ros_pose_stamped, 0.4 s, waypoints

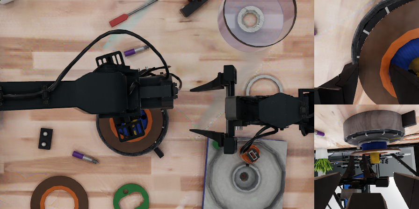R -7 -79 129, -2 94 -35, -100 1 7, 80. L 19 80 92, 0 0 -100, -96 -28 0, 35. Camera 4 6 856, 0 0 -100, 1 -100 0
right_pose: {position: {x: -0.0072, y: -0.0789, z: 0.1289}, orientation: {x: -0.564, y: 0.598, z: 0.421, w: 0.384}}
right_gripper: {position: 0.0796}
left_pose: {position: {x: 0.0191, y: 0.0796, z: 0.0921}, orientation: {x: 0.801, y: -0.599, z: 0.000, w: 0.001}}
left_gripper: {position: 0.0347}

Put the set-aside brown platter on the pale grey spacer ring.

right_pose: {position: {x: -0.0071, y: -0.0788, z: 0.1289}, orientation: {x: -0.564, y: 0.598, z: 0.421, w: 0.384}}
right_gripper: {position: 0.0798}
left_pose: {position: {x: 0.0192, y: 0.0794, z: 0.0915}, orientation: {x: 0.803, y: -0.596, z: 0.001, w: 0.001}}
left_gripper: {position: 0.0499}
